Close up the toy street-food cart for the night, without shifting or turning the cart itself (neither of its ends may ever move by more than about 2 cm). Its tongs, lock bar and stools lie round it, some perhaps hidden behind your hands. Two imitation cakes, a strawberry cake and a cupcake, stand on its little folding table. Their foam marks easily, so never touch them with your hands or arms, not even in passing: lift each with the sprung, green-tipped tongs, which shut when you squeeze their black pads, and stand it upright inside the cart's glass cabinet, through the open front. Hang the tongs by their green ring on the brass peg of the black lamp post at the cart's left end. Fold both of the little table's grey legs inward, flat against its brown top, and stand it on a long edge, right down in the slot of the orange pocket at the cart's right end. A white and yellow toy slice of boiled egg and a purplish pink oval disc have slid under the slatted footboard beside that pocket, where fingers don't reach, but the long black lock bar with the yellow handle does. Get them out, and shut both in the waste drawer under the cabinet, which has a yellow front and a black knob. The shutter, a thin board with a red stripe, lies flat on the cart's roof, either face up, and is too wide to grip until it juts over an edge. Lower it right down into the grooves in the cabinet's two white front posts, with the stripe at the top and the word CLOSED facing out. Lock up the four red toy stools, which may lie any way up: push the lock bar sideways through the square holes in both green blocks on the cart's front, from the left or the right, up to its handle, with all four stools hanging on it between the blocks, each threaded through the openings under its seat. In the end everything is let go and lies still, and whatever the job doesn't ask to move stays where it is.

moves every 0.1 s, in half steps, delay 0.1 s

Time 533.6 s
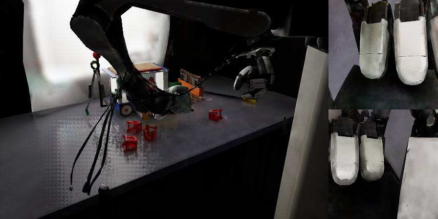C523 R571581486458590514454465582025 L499594468482591536589499546027

R504496495497498500505
R502496497
R502496497
R502496497
hold
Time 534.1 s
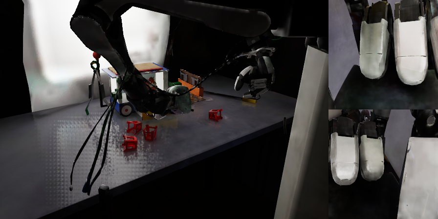C523 R571581485458590514453466582025 L499594468482591536589499546027

hold
hold
R520508497505486496505
R540516497510470493505
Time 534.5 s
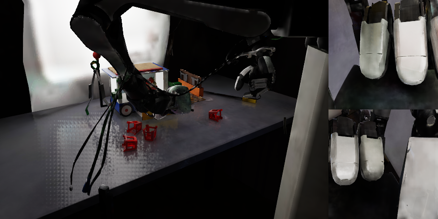C523 R572581485458590513452466581025 L499594468482591536589499546027

R551520498512462491505
R551520498512462491505
R550520502512462491506
R548518503510460490506
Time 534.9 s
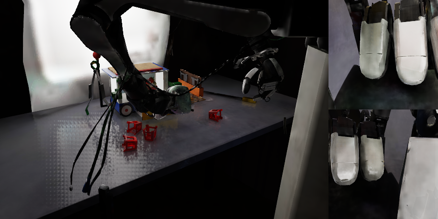C523 R581584485459591510433463564026 L499594468482591536589499546027

R547518507511460488506
R543518509510460490506
R540516510509460492506
R538516513510460490506
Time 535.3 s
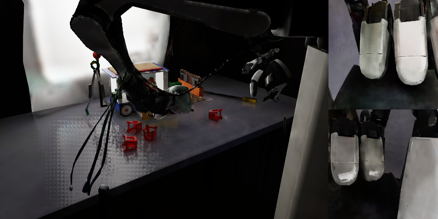C523 R590587487463593506416463540027 L499594468482591536589499546027

R535514516510460490506
R533512516507460490505
R529512518507460490506
R526512522508460489506
